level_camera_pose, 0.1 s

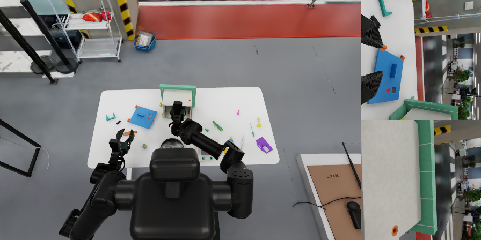R -14 1117 764, 7 33 94, 100 1 -8, 22. L -337 1163 578, 10 26 96, 99 -1 -10, 42. Camera 1256, -1 87 49, 100 1 0
R497779441507533594600501492022 L416791395510526596599499490042

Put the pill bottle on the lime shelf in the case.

R497780442508533594600501492000 L416791395510526596599499490041
